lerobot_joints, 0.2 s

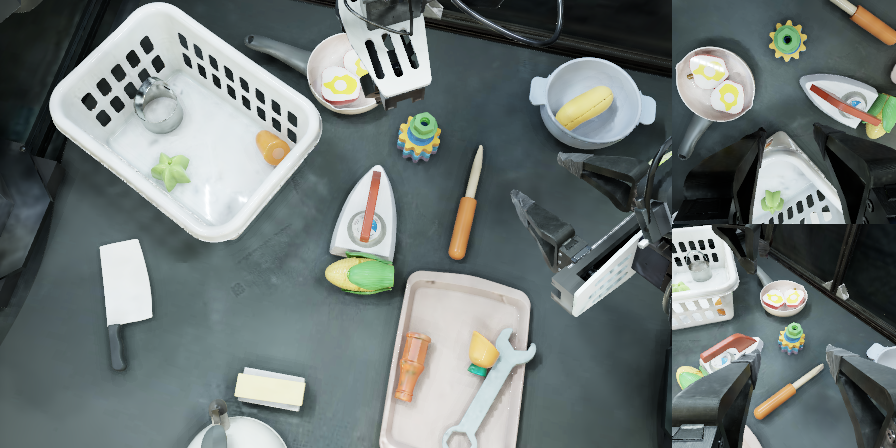R joints -1 -31 63 82 -37 -66, 128 -161 210, 59 72 -36, 78 -63 3, 49. L joints 25 27 -25 1 81 -6, 214 12 181, 7 -11 -99, -87 -50 -1, 37. Camera -117 -24 719, 30 7 -95, 24 -97 0
{"right_j1.pos": -1.0, "right_j2.pos": -31.2, "right_j3.pos": 62.8, "right_j4.pos": 82.5, "right_j5.pos": -36.9, "right_j6.pos": -65.6, "right_grip.pos": 81, "left_j1.pos": 25.4, "left_j2.pos": 26.7, "left_j3.pos": -24.8, "left_j4.pos": 0.8, "left_j5.pos": 81.0, "left_j6.pos": -5.9, "left_grip.pos": 61}

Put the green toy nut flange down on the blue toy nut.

{"right_j1.pos": -1.0, "right_j2.pos": -31.2, "right_j3.pos": 62.8, "right_j4.pos": 82.5, "right_j5.pos": -36.9, "right_j6.pos": -65.6, "right_grip.pos": 80, "left_j1.pos": 25.3, "left_j2.pos": 26.1, "left_j3.pos": -24.5, "left_j4.pos": 0.7, "left_j5.pos": 81.5, "left_j6.pos": -5.7, "left_grip.pos": 61}
